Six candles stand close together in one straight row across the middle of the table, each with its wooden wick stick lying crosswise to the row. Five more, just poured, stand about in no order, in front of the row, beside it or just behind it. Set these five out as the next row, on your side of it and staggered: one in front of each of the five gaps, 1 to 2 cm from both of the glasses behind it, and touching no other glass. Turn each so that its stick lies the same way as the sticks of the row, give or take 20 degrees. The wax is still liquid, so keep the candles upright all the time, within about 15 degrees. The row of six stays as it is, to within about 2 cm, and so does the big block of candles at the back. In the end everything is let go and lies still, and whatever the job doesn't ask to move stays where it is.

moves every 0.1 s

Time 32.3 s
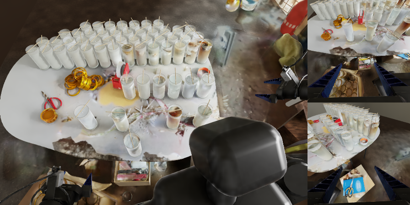C559 R630684379438558553565501576104e660630279 L424686280505560580600501493103e461643174

R491499496499497499492
R482499493498495498492
R466498487496486494495
R456497482494478490500
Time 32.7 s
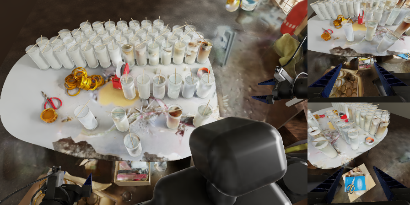C559 R621684375435565541554501584097e659627283 L424686280505560580600501493103e461643174

R454496482494473487500
R457498483494471485500
R459498484496470484500
R461497485498469483500
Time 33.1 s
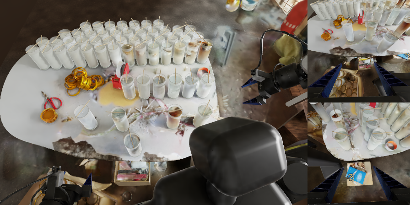C559 R605684368440579512520501598096e655622296 L424686280505560580600501493103e461643174

R462497485500468483500
R461497486501468483500
R462498486503468483500
R461498485506467484500
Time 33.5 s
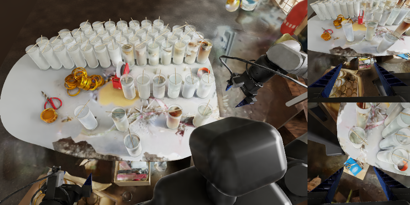C559 R590683362463592489473501596096e644615312 L424686280505560580600501493103e461643174

R460498484507469485500
R458499483508469486500
R456499483509472488500
R455499482509475490500
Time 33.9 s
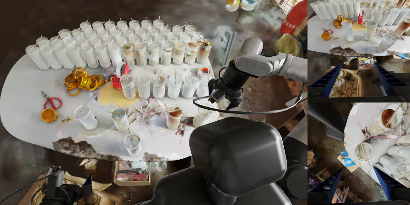C559 R570683355490599490432500573096e629608322 L424686280505560580600501493103e461643174

R464499486507483494500
R475500490504491497500e476482502
R488500496502496499500e486485497
hold
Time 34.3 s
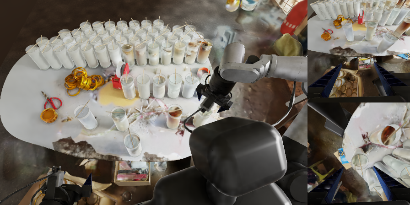C559 R562683352495600495423500564096e620602324 L424686280505560580600501493103e461643174

hold
hold
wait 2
R499509503
R499519506
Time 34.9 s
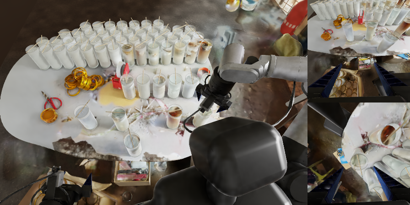C559 R561685353495600495423499564096e620603324 L424686280505560580600501493103e461643174

R501534505
R501543503
R502538499
R502529498e493504506
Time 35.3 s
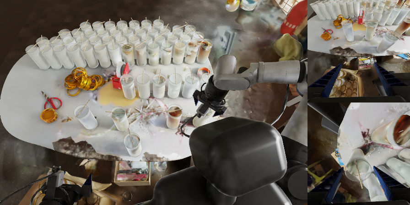C559 R561700354495600495423499564096e618606328 L424686280505560580600501493103e461643174

R501515499e494500502
R502504500
hold
hold
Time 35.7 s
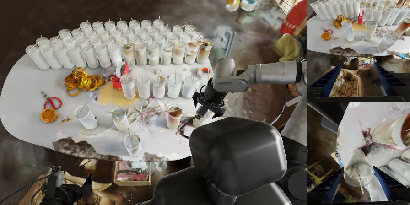C559 R561702354495600495423500564096e617606328 L424686280505560580600501493103e461643174

hold
hold
R500500500500500500460
R500500500500500500460
R500499500500500500474
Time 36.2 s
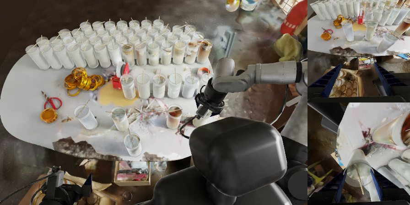C559 R561702354495600495423500564070e617606328 L424686280505560580600501493103e461643174

R500499500500500500486
R500492500500500500486
R500484500500500500486
R496471506
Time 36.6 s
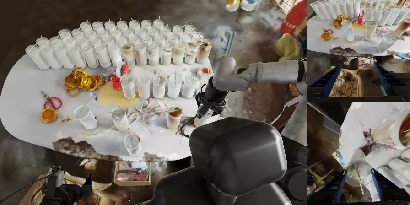C559 R562698353496600493423501564071e616605328 L424686280505560580600501493103e461643174

R491463510
R482470521501495501490
R475480528501490501490
R470490534501485501490
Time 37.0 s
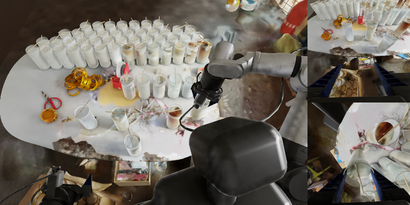C559 R554688362497600494416501554071e609604329 L424686280505560580600501493103e461643174

R469496535501481501490e458504513
R468501536500482501490e455508512
R470502538501484500490
R477511530501491500490
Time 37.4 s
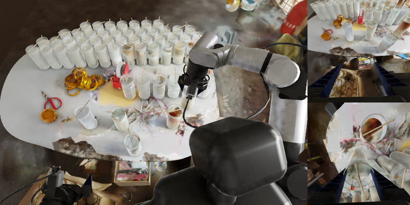C559 R543689375499600493405501530070e592607334 L424686280505560580600501493103e461643174

R482518521500496501490
R492520511
R497518505
R499510502
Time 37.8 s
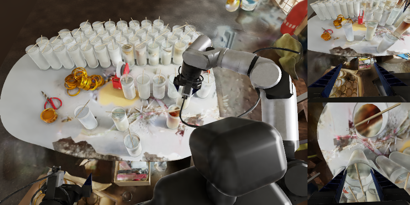C559 R539697380498600493404500527070e586614337 L424686280505560580600501493103e461643174

R499503500
hold
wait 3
R499502505
R499505509
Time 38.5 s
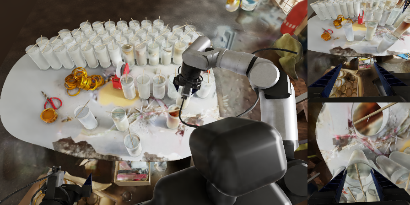C559 R538698381498600493404500527070e585615338 L424686280505560580600501493103e461643174

R500508509
R500509507
R500508504
R500506501
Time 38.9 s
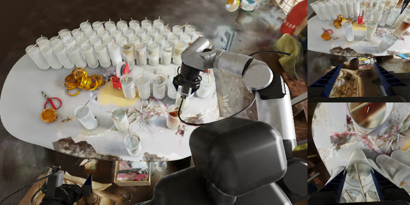C559 R538702384498600493404500527070e583618338 L424686280505560580600501493103e461643174

R500503500
R500501500
hold
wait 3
R500500500500500500514
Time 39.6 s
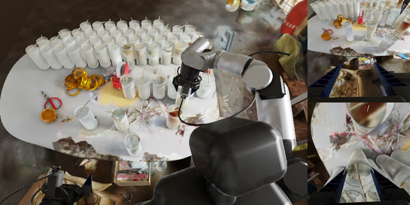C559 R538702384498600493404500527070e583618339 L424686280505560580600501493103e461643174

R501500500500500500512
R501491500500500500508
R501482499
R500465500500501500500
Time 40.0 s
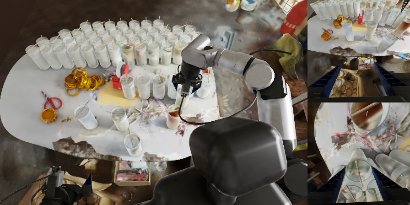C559 R539696384498600493404500527081e583616337 L424686280505560580600501493103e461643174

R500454500499502500500
R496452497497508502515
R494457491495514503515
R488474479494518503508
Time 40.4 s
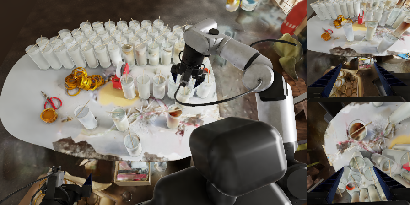C559 R535679379493599486409499541094e580609334 L424686280505560580600501493103e461643174

R490487473495520501500
R484504461492521504500
R482512458491522506500
R483518456492519505500
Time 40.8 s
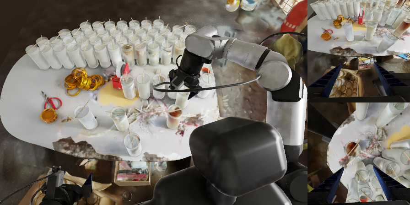C559 R528680364480596480427499569095e585602330 L424686280505560580600501493103e461643174

R484519457494517505500
R488514466496511503500
R494510476497505501500
R497505489
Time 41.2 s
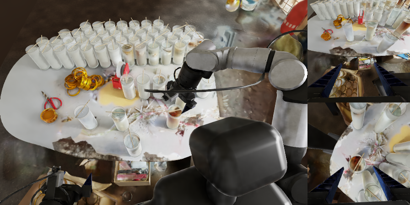C559 R522684353473594479437499578095e590598328 L424686280505560580600501493103e461643174

R501502497
hold
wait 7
R501508499500502500500
R501516498500504500500
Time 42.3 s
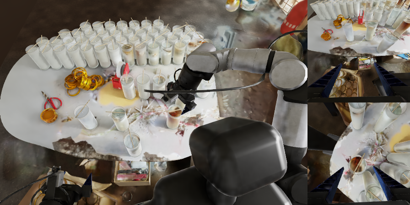C559 R522686352472594479439499579095e590598328 L424686280505560580600501493103e461643174

R502529498500504499500
R502539499
R503535497
R502527497e501515510
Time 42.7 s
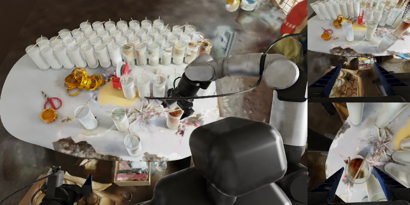C559 R523698352472594481442499582095e589601330 L424686280505560580600501493103e461643174

R500514499e503511508
R499503497
hold
hold
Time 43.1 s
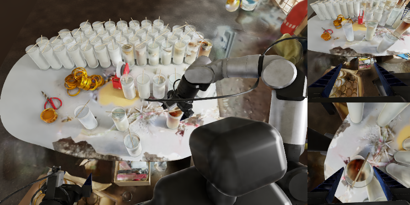C559 R523701351472594480442500582095e590604332 L424686280505560580600501493103e461643174

hold
hold
R500500500500500500461
R500500500500500500461
R500500500500500500475
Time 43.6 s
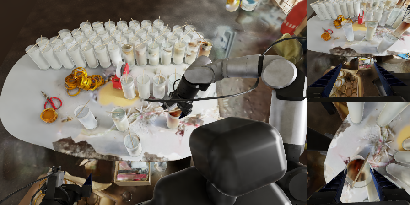C559 R523701351472594481442500581070e590604332 L424686280505560580600501493103e461643174

R500500500500500500486
R500491500500500500486
R500482500500500500486e507498499
R502470503e513495497
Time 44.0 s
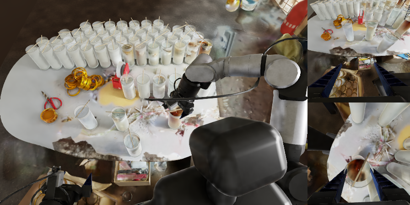C559 R524697351474594480442501581070e592603332 L424686280505560580600501493103e461643174

R504464505500501502490
R515472509501510501490
R521480513501519502490
R529491515501526501490
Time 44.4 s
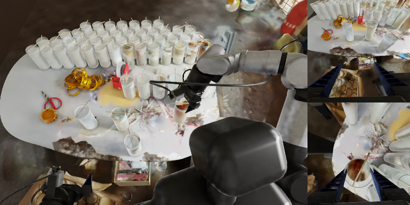C559 R531688354470594484454501589070e600600329 L424686280505560580600501493103e461643174

R529495515501530500490
R527497514501532500490
R525497515501533501490
R523497515501534501490
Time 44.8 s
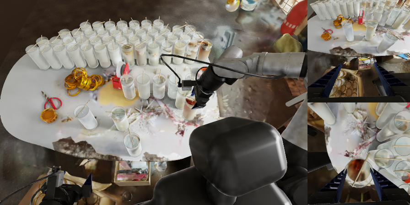C559 R543688360467594500502501600070e611596322 L424686280505560580600501493103e461643174

R522497516501534501490
R521497518501533501490
R522497520501534500490
R521497522502533500490
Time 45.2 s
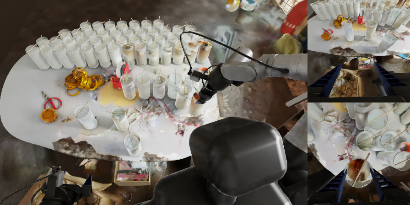C559 R554688367472594518557501582070e612591317 L424686280505560580600501493103e461643174

R520497525502532500490
R517500530501530500490
R514502535502529500490
R508509532502520500490
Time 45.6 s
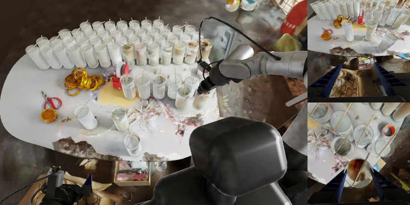C559 R560689379483594529586500550070e606588317 L424686280505560580600501493103e461643174

R504515525501511500490e487510516
R501519515501505500490
R498519507
R497510502
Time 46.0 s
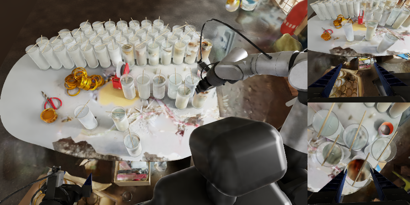C559 R561696383485594530590500544070e602591321 L424686280505560580600501493103e461643174

R499502502
R499498503
R499498503
R499498503
R498498503
R499498503
R499498502
